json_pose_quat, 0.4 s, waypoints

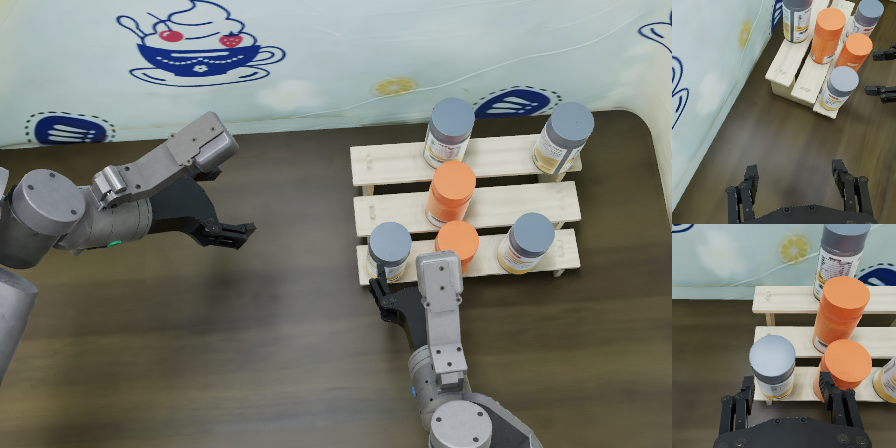R 425 -59 174, 86 6 -50, 7 -100 0, 61. L 489 143 271, 31 -59 -74, -89 -46 0, 72. Camera 134 50 1177, 33 -2 -94, -7 -100 0
{"right": {"position": [0.425, -0.059, 0.174], "rotation": [0.019, -0.865, -0.030, -0.500], "gripper": 0.061}, "left": {"position": [0.489, 0.143, 0.271], "rotation": [0.185, 0.798, -0.483, 0.309], "gripper": 0.072}}

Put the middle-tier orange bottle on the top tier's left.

{"right": {"position": [0.476, -0.133, 0.202], "rotation": [0.043, -0.861, -0.074, -0.501], "gripper": 0.066}}
